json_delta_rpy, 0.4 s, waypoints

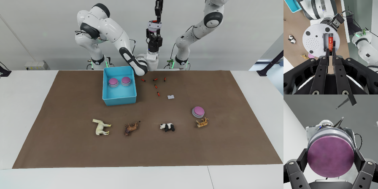R 260 76 479, 3 -6 100, 86 51 1, 79. L 243 100 513, 5 9 -99, -96 27 -2, 10. Camera 1052 -27 891, -58 3 -81, 2 100 2

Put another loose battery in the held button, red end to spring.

{"right": {"position": {"x": -0.2, "y": 0.1, "z": 0.1}, "grip": 0.45}, "left": {"position": {"x": -3.7, "y": -6.2, "z": -6.4}, "rotation": {"roll": -1.1, "pitch": 0.7, "yaw": -0.3}, "grip": 0.00}}
